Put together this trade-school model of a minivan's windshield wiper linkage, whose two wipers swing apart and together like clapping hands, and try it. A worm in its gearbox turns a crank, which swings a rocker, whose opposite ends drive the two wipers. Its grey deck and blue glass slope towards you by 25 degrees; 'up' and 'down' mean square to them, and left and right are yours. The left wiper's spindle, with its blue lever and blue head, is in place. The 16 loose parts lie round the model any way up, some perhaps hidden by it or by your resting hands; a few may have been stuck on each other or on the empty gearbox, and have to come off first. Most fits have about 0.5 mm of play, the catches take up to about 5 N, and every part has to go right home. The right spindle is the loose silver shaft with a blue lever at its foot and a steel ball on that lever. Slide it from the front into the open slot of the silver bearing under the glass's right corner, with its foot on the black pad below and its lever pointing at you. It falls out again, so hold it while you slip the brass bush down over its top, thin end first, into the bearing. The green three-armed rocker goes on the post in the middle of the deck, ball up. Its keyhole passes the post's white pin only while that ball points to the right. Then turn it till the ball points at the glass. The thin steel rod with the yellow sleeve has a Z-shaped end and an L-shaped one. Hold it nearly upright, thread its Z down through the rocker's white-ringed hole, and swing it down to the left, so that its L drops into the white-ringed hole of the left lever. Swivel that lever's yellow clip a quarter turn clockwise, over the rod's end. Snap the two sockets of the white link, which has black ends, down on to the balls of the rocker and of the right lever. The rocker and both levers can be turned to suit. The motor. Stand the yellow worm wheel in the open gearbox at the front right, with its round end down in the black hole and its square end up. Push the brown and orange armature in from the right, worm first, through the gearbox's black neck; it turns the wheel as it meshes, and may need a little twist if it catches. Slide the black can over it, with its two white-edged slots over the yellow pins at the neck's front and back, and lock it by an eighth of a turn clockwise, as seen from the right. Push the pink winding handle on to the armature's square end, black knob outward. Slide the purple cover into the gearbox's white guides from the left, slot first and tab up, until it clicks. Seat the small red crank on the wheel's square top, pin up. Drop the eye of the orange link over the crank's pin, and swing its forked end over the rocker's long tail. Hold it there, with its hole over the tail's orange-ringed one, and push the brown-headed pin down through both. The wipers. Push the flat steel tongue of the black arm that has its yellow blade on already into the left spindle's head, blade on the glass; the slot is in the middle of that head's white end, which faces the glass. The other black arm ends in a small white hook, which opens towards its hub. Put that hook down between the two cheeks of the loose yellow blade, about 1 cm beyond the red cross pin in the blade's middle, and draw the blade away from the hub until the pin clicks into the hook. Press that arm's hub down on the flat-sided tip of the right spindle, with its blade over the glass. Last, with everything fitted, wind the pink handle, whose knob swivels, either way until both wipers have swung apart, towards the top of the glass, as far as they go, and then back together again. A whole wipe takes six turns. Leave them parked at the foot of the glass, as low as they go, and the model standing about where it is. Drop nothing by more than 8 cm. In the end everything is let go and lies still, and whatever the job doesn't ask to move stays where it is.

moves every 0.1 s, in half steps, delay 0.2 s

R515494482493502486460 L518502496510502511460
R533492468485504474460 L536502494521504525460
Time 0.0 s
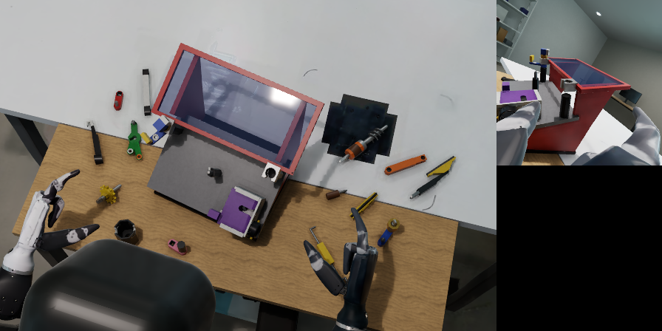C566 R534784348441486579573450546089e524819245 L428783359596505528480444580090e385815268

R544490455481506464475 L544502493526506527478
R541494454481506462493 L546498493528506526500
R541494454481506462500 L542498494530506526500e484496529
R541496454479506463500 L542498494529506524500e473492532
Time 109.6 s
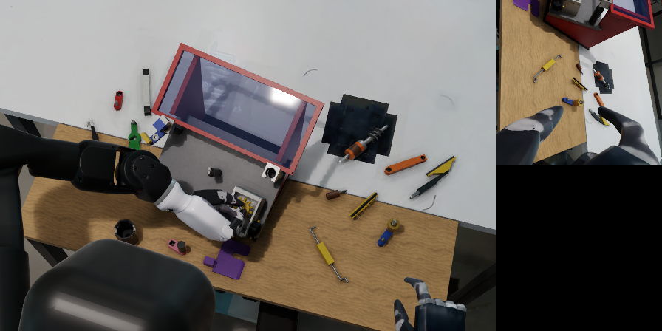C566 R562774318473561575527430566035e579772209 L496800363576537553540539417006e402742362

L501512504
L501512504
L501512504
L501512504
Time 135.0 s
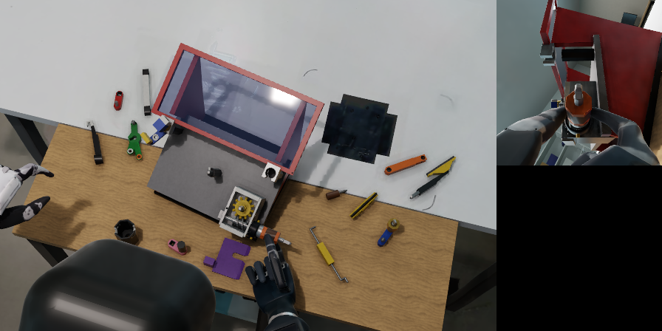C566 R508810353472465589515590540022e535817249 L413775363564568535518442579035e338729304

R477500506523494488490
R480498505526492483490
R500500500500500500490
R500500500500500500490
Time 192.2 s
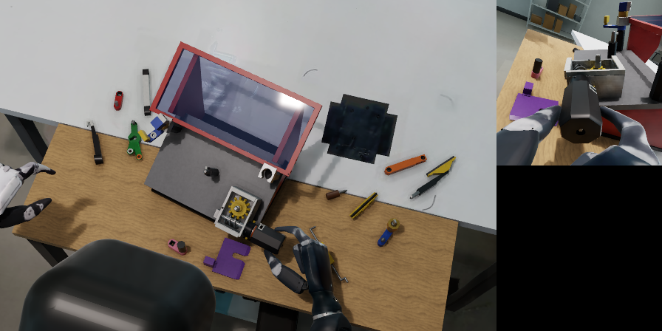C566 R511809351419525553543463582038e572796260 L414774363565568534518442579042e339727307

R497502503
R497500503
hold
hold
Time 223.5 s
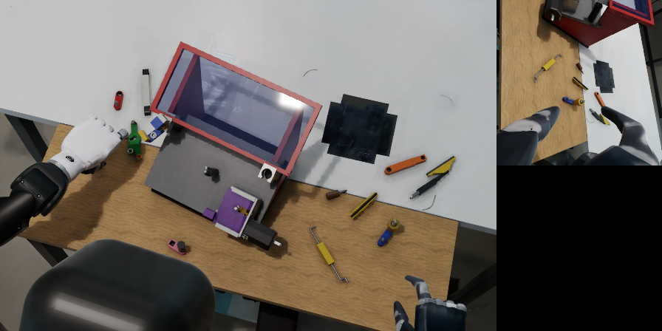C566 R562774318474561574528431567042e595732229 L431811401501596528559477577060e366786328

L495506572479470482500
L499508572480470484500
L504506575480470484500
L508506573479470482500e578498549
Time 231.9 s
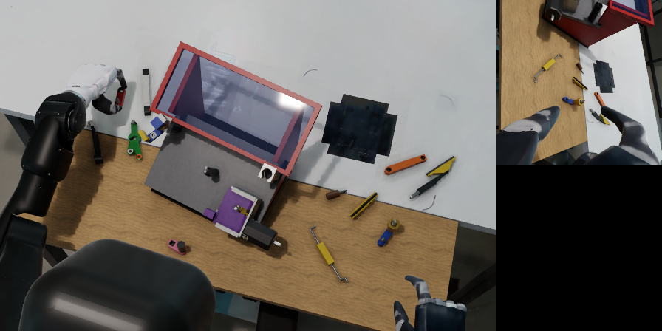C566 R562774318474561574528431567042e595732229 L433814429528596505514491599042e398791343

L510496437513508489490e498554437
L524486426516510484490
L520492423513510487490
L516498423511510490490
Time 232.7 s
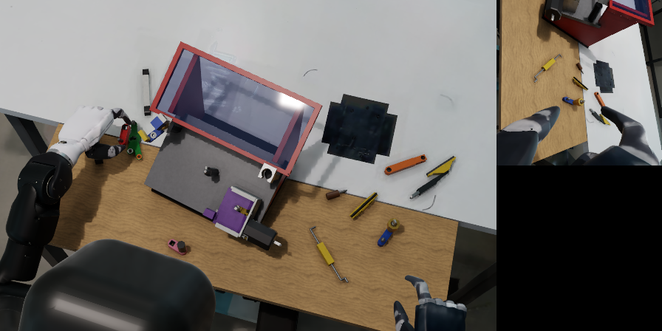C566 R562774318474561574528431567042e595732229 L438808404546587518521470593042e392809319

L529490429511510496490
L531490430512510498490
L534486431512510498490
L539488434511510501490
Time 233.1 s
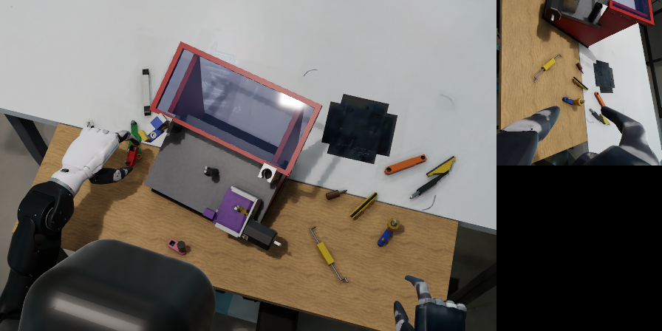C566 R562774318474561574528431567042e595732229 L444805391551583523525460588042e394814308

L544488436511510502490
L546488438511510502490e531518460
L551488438510510505490e537516466
L557488443508510506490
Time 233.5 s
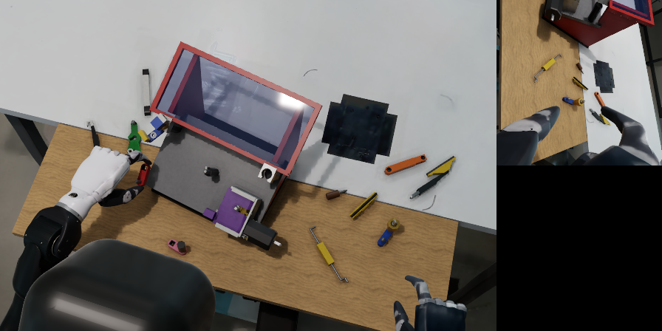C566 R562774318474561574528431567042e595732229 L451801379552581527530453583042e396817300

L559484444508512506490
L561484450507512508490
L567484454506512511490
L570482457508512510490
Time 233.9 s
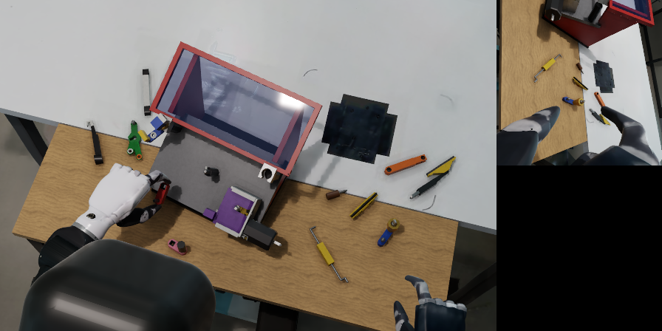C566 R562774318474561574528431567042e595732229 L461799368550582528538450578042e403820296

L574478464508512510490
L574480469506512513490
L571478474506512513490
L547482484504510507490
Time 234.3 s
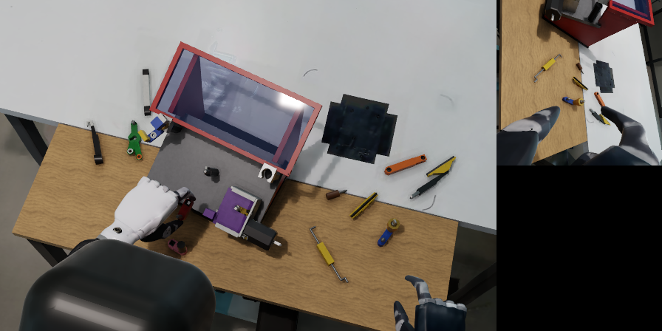C566 R562774318474561574528431567042e595732229 L474797360543586527549453574042e413820297

L539486491503508508490
L535490492502506512490
L541488490501508510490
L536488494503506508490
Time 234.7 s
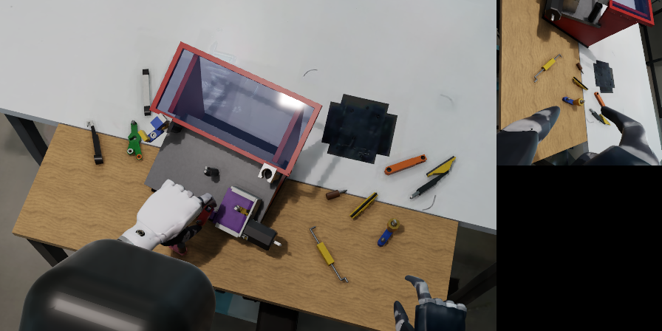C566 R562774318474561574528431567042e595732229 L481795357539588526555455571042e420820301

L527492497503504508490
L521498499502504506490e508494516
L516504503e499498509
L512510504
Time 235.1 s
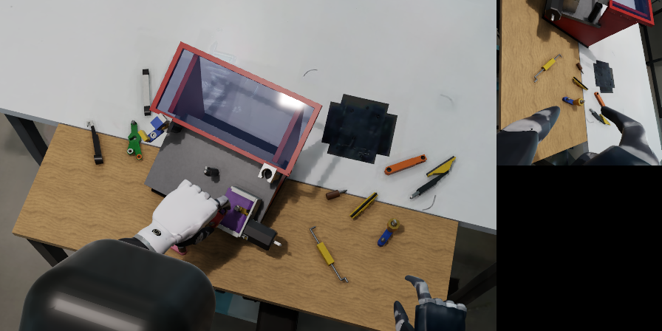C566 R562774318474561574528431567041e595732229 L487794356535590525560458568042e426818305

L512510504
L512510504
L509506501
L504504501
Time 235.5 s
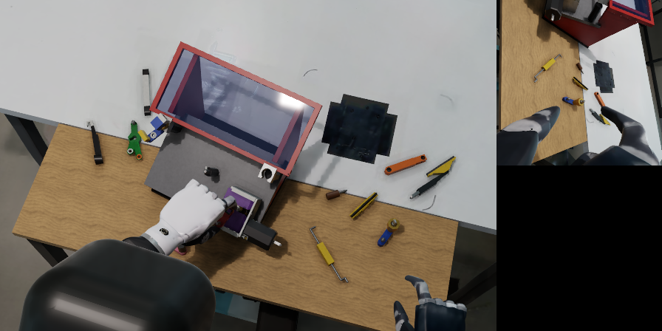C566 R562774318474561574528431567041e595732229 L489795356534590525561458567042e426818306

hold
hold
hold
L503504503
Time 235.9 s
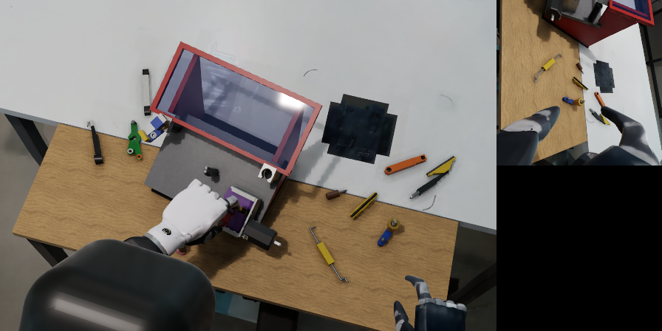C566 R562774318474561574528431567041e595732229 L490795356534590525561458567042e426818306

L504506507499498504490
L504508507498498507490
L506508506498500507490
L506508506
L504508507
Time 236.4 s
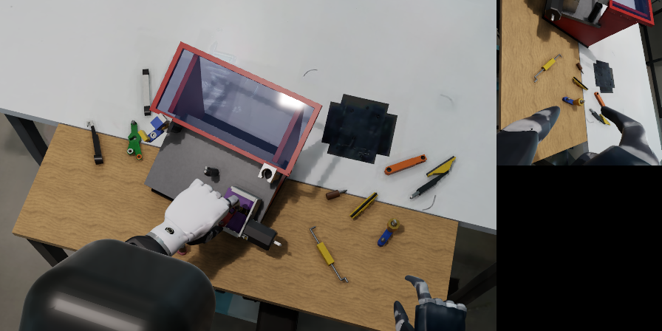C566 R562774318474561574528431567041e595732229 L490798357532592524561461569042e427818306

L501506504
hold
hold
hold
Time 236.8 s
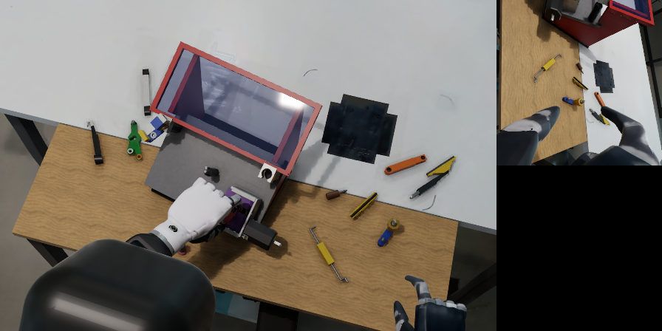C566 R562774318474561574528431567041e595732229 L491798358531592524561461569042e427818306

hold
L501500502
L501502504
L501502504502498499490
hold
L502504499
L503504501
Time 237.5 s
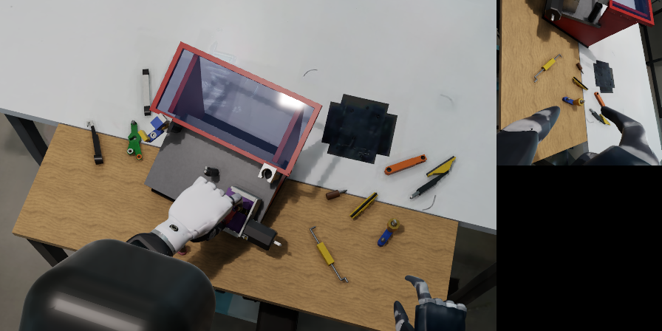C566 R562774318474561574528431567041e595732229 L491798359531592526561460569042e427818306

L501506502
L501506502
L500506500
L498508501
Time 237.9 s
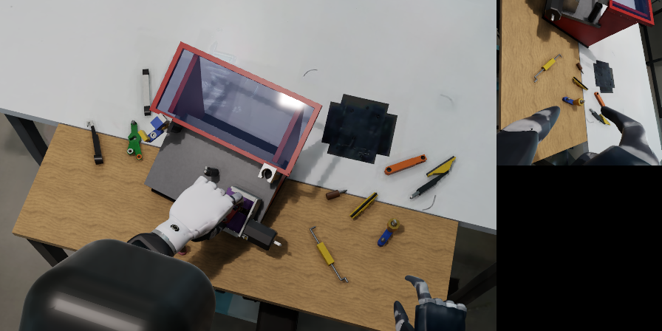C566 R562774318474561574528431567041e595732229 L492799359531591526561460568042e427818306

L498508501e491500505
L500508500
L498506501
hold
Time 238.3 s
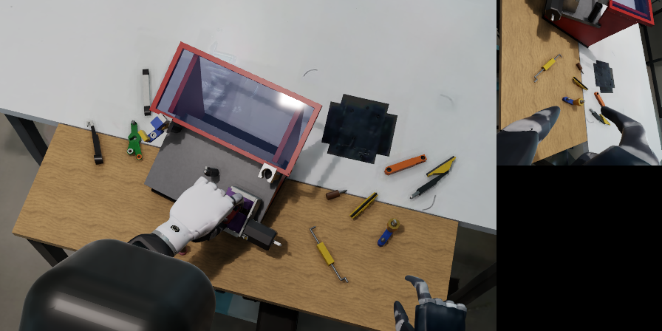C566 R562774318474561574528431567041e595732229 L492799359531591526561460568042e427818306

hold
L501504502
L501506502
L501506502
L501508502
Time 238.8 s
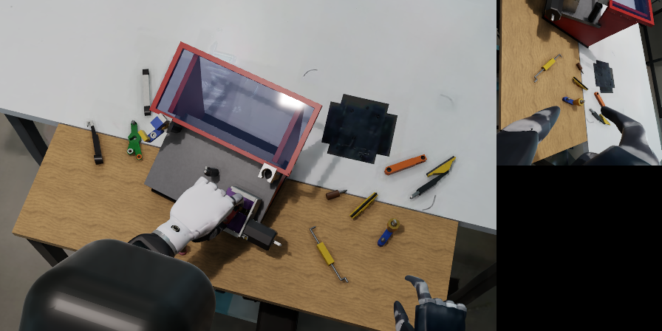C566 R562774318474561574528431567041e595732229 L492800359531591526561460568042e426818306

L501508502
L501508502498500501490
L498508501
L498510501
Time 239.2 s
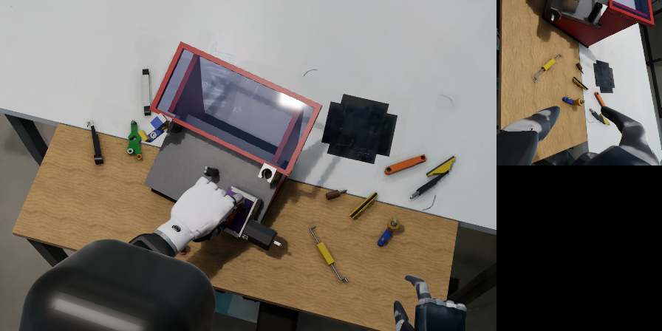C566 R562774318474561574528431567041e595732229 L492801360531592526561460568042e426818305

L498508501
L498508501
L498508501
L498508501
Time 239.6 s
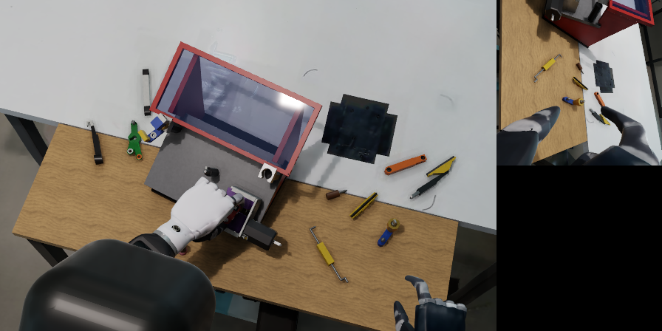C566 R562774318474561574528431567041e595732229 L492801360531591526561459568042e425818305

L498508501
L498506501
L498506501
L498506501
L498506501
L500504500
L500504500
L500504500
L498504501
L498504501
L500504500
L500504500
L500504500498500501526
L500502500498500501526
L500502500498500501520
L499500498498500501505
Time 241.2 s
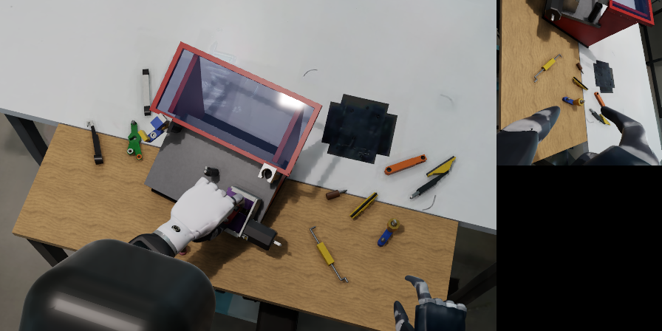C566 R562774318474561574528431567041e595732229 L492801360532591526561459568048e425818305

L500496494
L501490489
L501478483
L504466482
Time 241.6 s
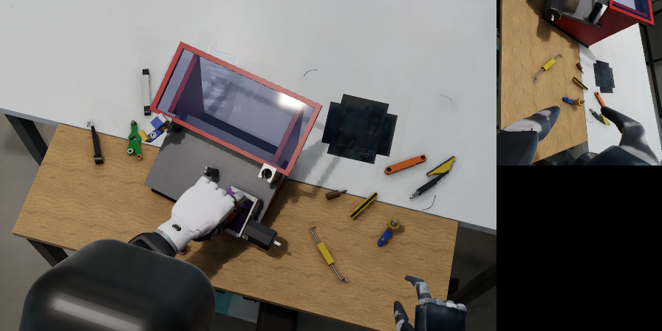C566 R562774318474561574528431567041e595732229 L492801360531592525561461569056e426818306

L509464489505502496500
L509472495506502494500
L506478500506502494500
L506480500505502496500
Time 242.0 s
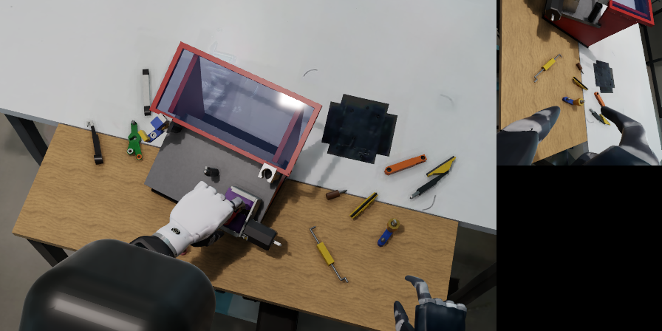C566 R562774318474561574528431567041e595732229 L491801357528593522562465571056e427818305

L506480500505502496500
L506480500506500494500
L504484499505500496500
L501492497
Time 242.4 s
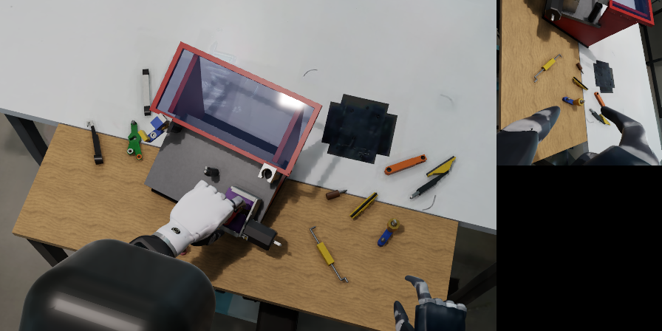C566 R562774318474561574528431567041e595732229 L491800357529593523561464570056e427818306

L502496499
hold
hold
hold
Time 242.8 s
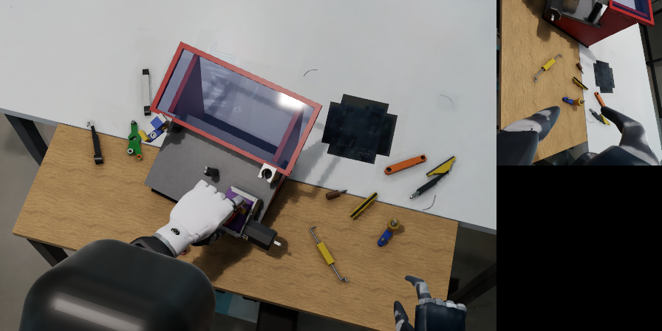C566 R562774318474561574528431567041e595732229 L492799357530592524561462569056e427817306

hold
L485488501504506499500
L471476501506510498500
L446478516514520497482
L434488529520528497482
L416502544523520505493
L412514547520516508500
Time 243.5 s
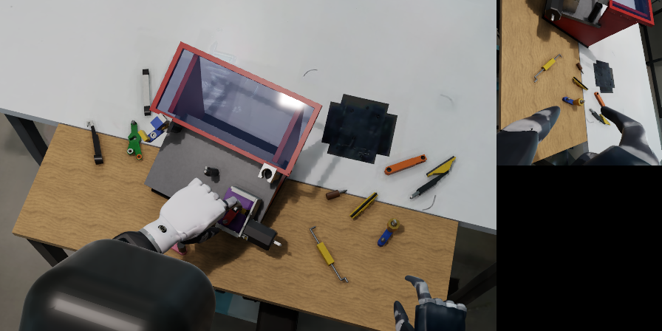C566 R562774318474561574528431567041e595732229 L488794357538589525568455558049e418816310

L422516539515514507500e370462517
L421520542516510509500e374454515
L421522542519512513500
L422524539517514513500
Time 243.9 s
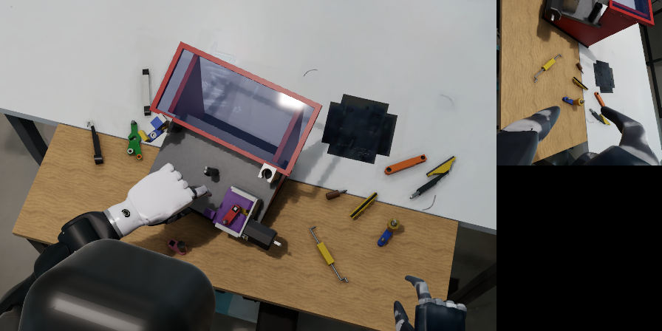C566 R562774318474561574528431567041e595732229 L474793364541585533575448541044e394811315

L424524543515510514500e399436509
L425526547517508513500e405428513
L426530544517508518500
L429532545517506519500
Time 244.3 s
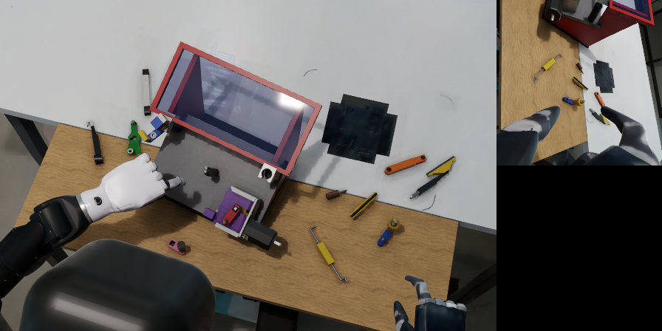C566 R562774318474561574528431567041e595732229 L462796371540582541581447526044e375801317

L436530547517504519500e448440516
L440530548515504520500e452434521
L442534554517504526500
L450528559517502526500
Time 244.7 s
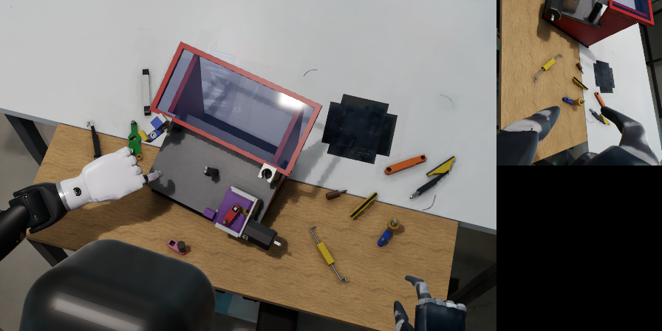C566 R562774318474561574528431567041e595732229 L450803379534581548588454515044e364791319

L462526549513502521500e488454532
L471526552512500523500e495450540
L471530565515500531500
L482518553512500523500
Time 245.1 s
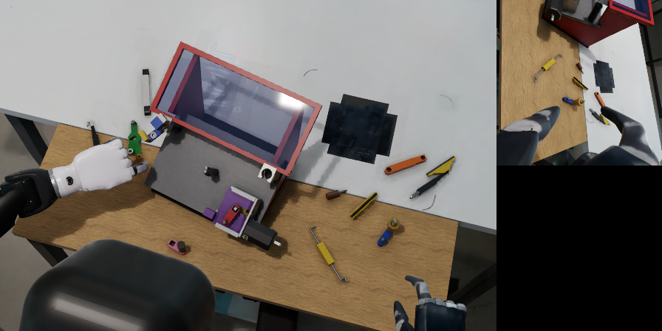C566 R562774318474561574528431567041e595732229 L441811390520580557595470509044e361782325

L496516550508498523500
L502522550505498528500e526464552
L507516540505498521500e521458550
L507506538506498517500
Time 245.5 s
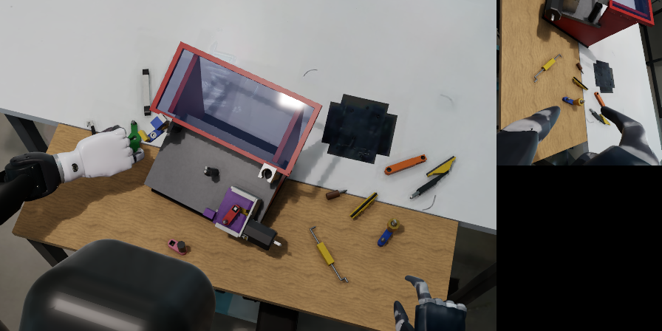C566 R562774318474561574528431567041e595732229 L438816399506578562599486508044e363778331

L502508535503496514500
L504512530500498513500
L508510516499500509500e515474526
L505508513e508470523
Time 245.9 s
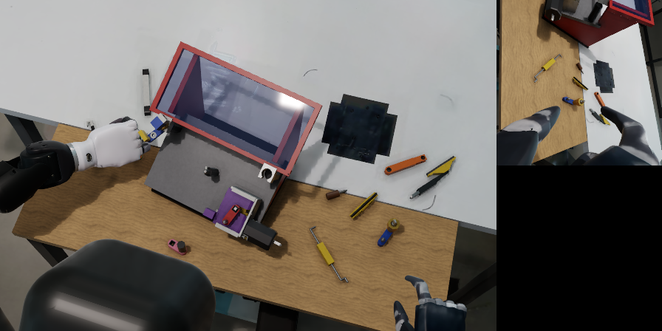C566 R562774318474561574528431567041e595732229 L438819406496577563600497510044e368773338

L499506515
L495508516
L498510511
L499512509e506482513
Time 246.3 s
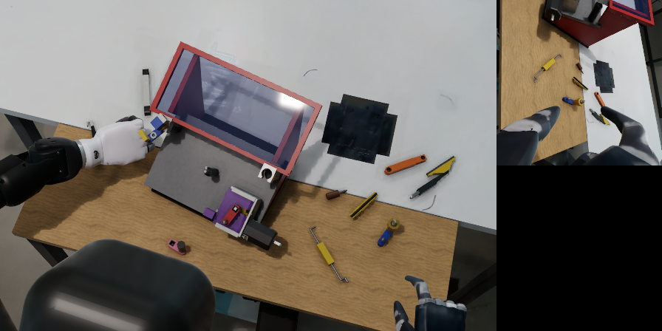C566 R562774318474561574528431567041e595732229 L439822408493577563600501509044e370770342

L499512509e507478514
L498504507
L496496508
L497496503
